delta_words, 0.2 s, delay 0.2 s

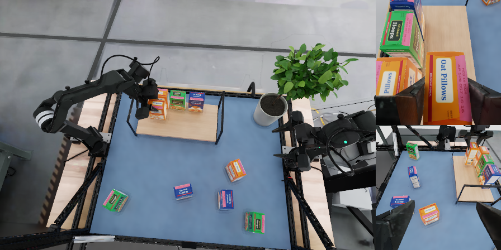R 308 672 225, -81 59 7, 9 0 100, 80. L -127 849 458, 60 79 -7, -11 -1 -99, 40. Camera 1016, 1 92 39, 100 -2 0

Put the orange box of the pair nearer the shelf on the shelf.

R right 0 L down 12 tipaway 0 close 4
